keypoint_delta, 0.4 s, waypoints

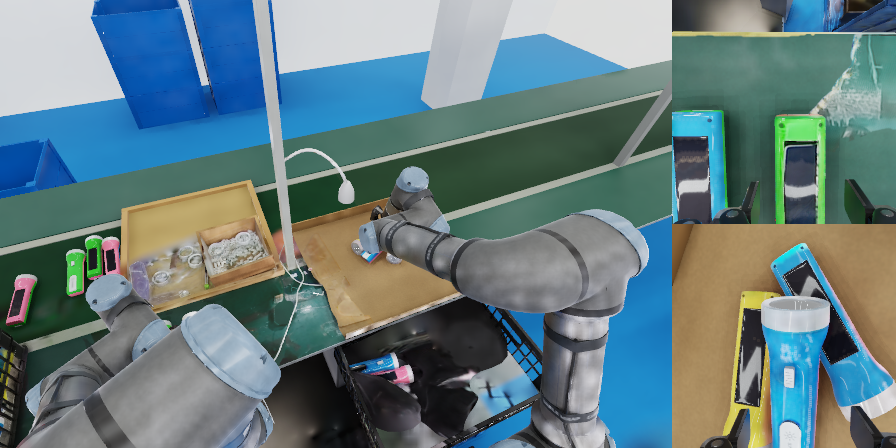R 172 865 786, -11 97 24, 71 24 -66, 70. L -441 898 395, -3 100 3, -92 -1 -39, 60. Camera 962, 1 72 70, 100 -1 0

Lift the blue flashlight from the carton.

R494496532541518488532491486 L500499500499501501499501501
